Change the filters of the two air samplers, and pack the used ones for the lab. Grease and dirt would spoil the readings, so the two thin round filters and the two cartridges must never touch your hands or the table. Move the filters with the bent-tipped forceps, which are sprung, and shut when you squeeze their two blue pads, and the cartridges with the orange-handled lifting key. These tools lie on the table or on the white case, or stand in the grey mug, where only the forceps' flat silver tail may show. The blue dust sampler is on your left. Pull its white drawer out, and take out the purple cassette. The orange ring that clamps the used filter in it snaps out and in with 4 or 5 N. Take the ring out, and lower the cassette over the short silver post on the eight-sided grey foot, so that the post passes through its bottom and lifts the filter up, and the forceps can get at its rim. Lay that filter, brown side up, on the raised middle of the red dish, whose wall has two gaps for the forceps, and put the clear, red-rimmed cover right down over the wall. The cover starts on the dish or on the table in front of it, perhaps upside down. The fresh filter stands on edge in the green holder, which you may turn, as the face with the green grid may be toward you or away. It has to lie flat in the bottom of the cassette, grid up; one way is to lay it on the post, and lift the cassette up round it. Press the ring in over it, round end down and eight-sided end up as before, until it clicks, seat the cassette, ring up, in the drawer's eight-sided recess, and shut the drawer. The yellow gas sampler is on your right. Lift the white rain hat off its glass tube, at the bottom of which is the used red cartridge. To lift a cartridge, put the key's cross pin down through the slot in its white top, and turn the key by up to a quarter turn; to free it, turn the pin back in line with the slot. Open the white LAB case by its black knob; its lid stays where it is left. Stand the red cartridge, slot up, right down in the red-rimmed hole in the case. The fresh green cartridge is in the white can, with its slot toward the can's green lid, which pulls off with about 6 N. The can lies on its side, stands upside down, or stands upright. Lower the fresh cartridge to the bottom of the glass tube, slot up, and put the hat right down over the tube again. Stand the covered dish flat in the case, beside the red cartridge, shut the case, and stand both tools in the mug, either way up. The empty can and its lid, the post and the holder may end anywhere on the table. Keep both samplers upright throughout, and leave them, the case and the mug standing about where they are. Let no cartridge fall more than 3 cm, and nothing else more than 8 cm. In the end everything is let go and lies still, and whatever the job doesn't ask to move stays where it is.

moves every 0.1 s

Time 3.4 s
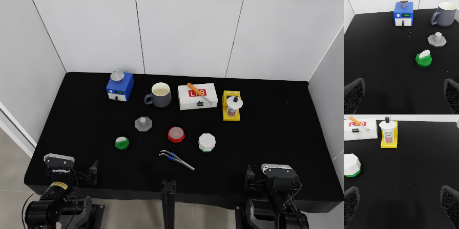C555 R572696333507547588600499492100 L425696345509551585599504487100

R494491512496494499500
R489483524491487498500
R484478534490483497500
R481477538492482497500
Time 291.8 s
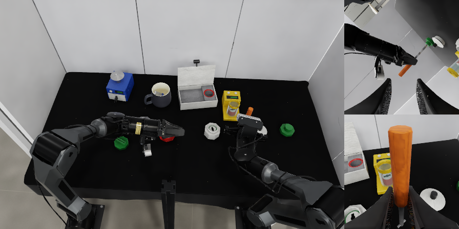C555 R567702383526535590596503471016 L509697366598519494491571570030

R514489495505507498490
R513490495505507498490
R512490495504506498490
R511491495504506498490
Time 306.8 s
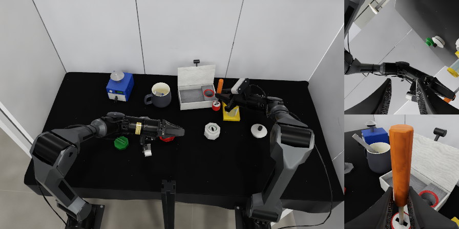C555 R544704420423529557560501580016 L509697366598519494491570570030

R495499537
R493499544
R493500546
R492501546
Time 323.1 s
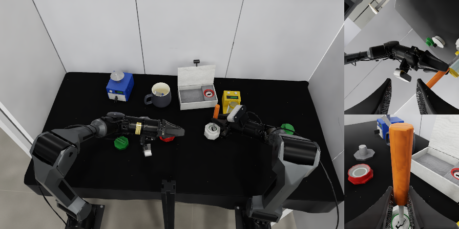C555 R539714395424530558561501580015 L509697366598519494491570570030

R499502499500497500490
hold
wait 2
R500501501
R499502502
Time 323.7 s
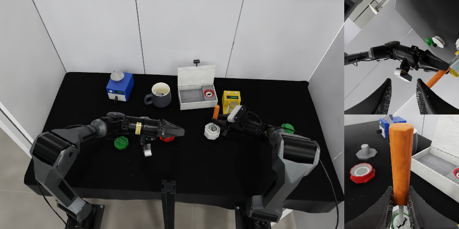C555 R539714395423529556559501580015 L509697366598519494491570570030

R499502502
hold
R499504501
R499507500
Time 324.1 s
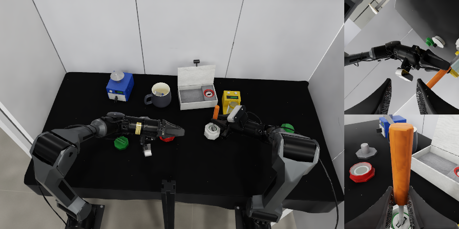C555 R539715395423530556559502580015 L509697366598519494491570570030

R499510500
R499511500
R499508499
R499505499
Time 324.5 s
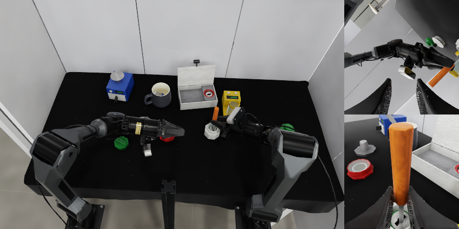C555 R539718396423530556559501581015 L509697366598519494491570570030

R499502499
R499502499
R499502499500508500490
R499501499500516500490
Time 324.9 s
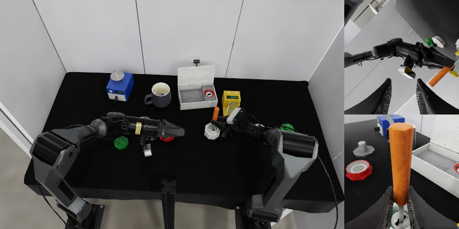C555 R539718396425529559562502578015 L509697366598519494491570570030

R501502500500522499490
R502502502499524499490
R503501502499524499490
R504501501499523499490
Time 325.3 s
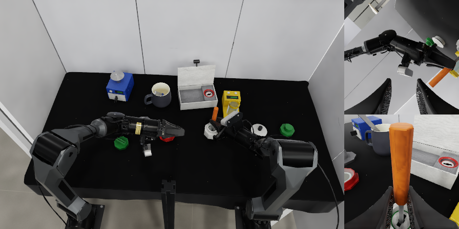C555 R539718396442529576580502560015 L509697366598519494491570570030

R504501501499522499490
R504501501499521499490
R504501500499520499490
R504501499499519499490
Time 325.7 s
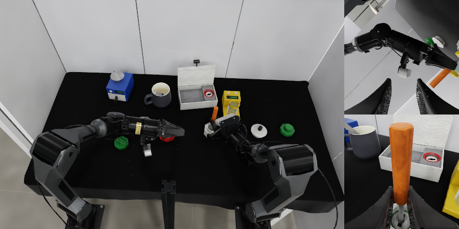C555 R539718397461529588592502540015 L509697366598519494491570570030

R504501499499518499490
R504501499499518499490
R504501498499519500490
R504501498499519500490
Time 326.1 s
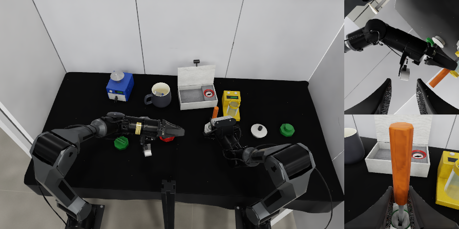C555 R540718397480529594598502520015 L509697366598519494491570570030

R504501499499520500490
R503501500499521500490
R503501500499522500490
R503501500499523500490
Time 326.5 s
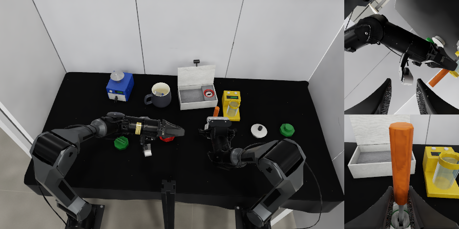C555 R541718397503530595600502496015 L509697366598519494491570570030

R502501499499524500490
R502501498499524500490
R502501498499516499490
R501501498499508499490
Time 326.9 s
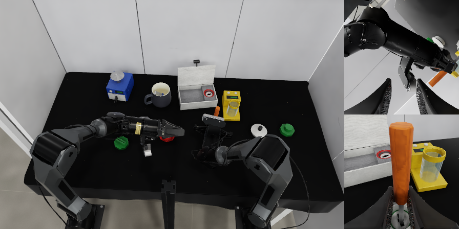C555 R542718397526530592596502473015 L509697366598519494491570570030

R500497499
R498492499
R498488499
R497485499
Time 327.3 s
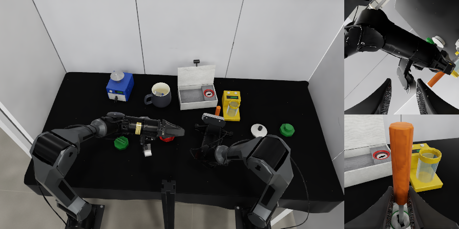C555 R543717397528530591596500470015 L509697366598519494491570570030

R496484500
R495484500
R495488500
R494492500500497502490
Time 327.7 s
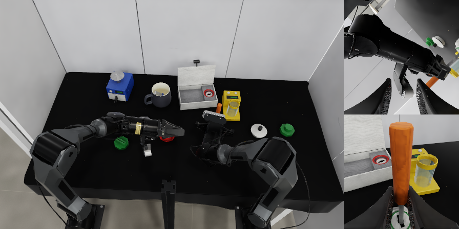C555 R543713397529530591595500470015 L509697366598519494491570570030

R494495500500497502490
R494496500500498502490
R494497500
R494496500
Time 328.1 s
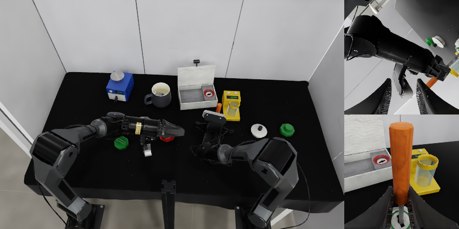C555 R543713397528530591595500470015 L509697366598519494491570570030

R495497500
R496498500
R498499500
hold
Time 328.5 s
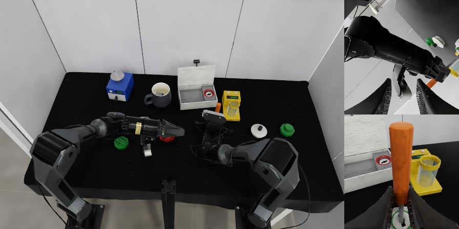C555 R542712397527531591596501471015 L509697366598519494491570570030

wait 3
R500490500
R500480500
R500473499
R501472499
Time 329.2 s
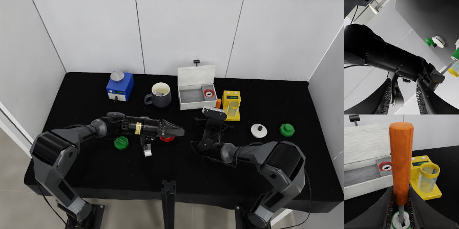C555 R541705397526530592596502472015 L509697366598519494491570570030

R516478496500504499490
R530484494500508499490
R540488493499511499490
R548490492499514498490
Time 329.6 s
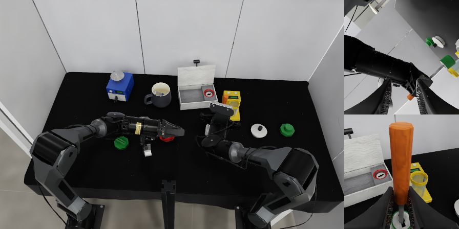C555 R548698396531530590594504467015 L509697366598519494491570570030

R551491491499515497490
R548493491499514497490
R536496493499511497490
R531497494499509497490
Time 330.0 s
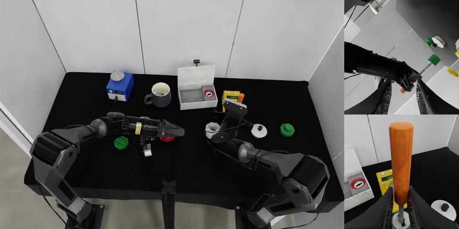C555 R560695394542530586590503456015 L509697366598519494491570570030

R528497495499509498490
R527498494499508498490
R524498495499508498490
R521499495499506498490
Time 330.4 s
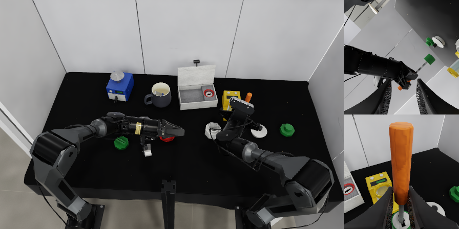C555 R566693393547530583587503450015 L509697366598519494491570570030

R519500495499506498490
R517500496499505498490
R517501496499505498490
R517501496499505498490
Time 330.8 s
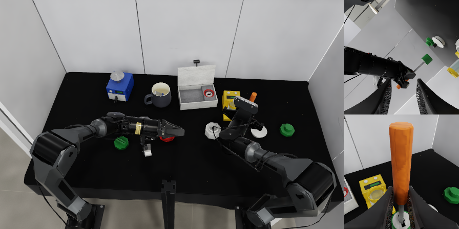C555 R569692392550529582585503447015 L509697366598519494491570570030

R515501496499505498490
R512502496498504498490
R510503496498503498490
R508503497499503498490
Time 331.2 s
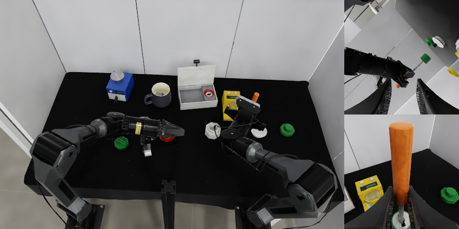C555 R571692392551530581584502446015 L509697366598519494491570570030

R507502497499503499490
R507503497499503499490
R507503498499503498490
R506502498
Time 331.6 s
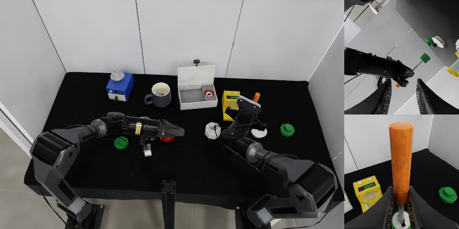C555 R572692391553530580583502445015 L509697366598519494491570570030

R504502499
R502502500
hold
hold
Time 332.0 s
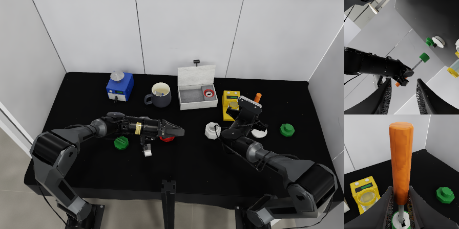C555 R573692391554529579583501444015 L509697366598519494491570570030

hold
hold
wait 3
R496501514
R492502529
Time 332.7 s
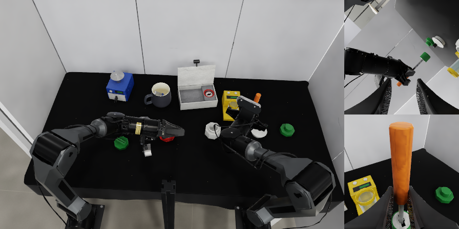C555 R573693393555530578582499442016 L509697366598519494491570570030

R490500535
R486499539502497502490
R486498542502497503490
R486498539503498503490
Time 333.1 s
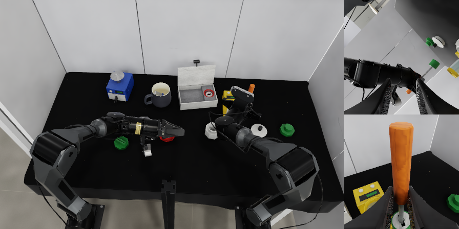C555 R571695403555530578582498443016 L509697366598519494491570570030

R486498540502498503490
R486499542502498502490
R487498538502498502490
R490497525502498502490
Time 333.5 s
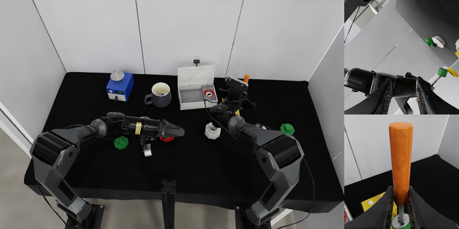C555 R568695417556529578582498442015 L509697366598519494491570570030

R491498513502498503490
R493497506502498502490
R495496504502498502490
R496496503502498502490
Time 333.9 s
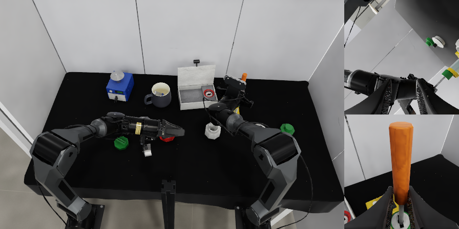C555 R567696419555530578582498443015 L509697366598519494491570570030

R496496503502499503490
R496496503502499502490
R498496502
R498502501
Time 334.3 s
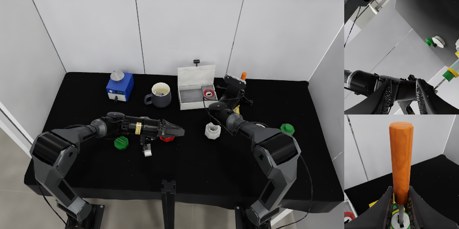C555 R567695419554529579583500444015 L509697366598519494491570570030

R499506500
R499510500
R500514499
R500516499
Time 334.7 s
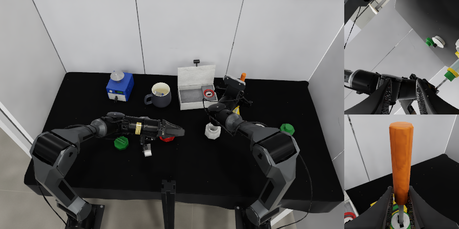C555 R566697420553529580583502444016 L509697366598519494491570570030

R500516498
R501520498
R501524498
R501528499
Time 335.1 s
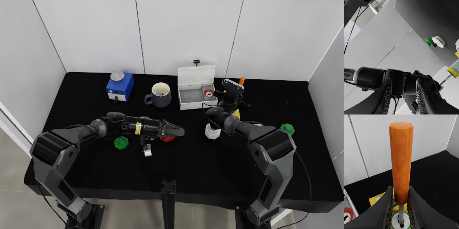C555 R566703420553529580583502444016 L509697366598519494491570570030

R501527499
R502520498
R503516498
R503515498
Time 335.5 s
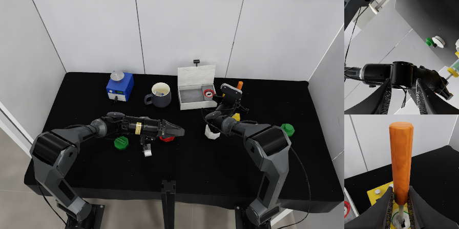C555 R566708420553529580583502445016 L509697366598519494491570570030

R503515498
R503513497
R503509497
R503508497
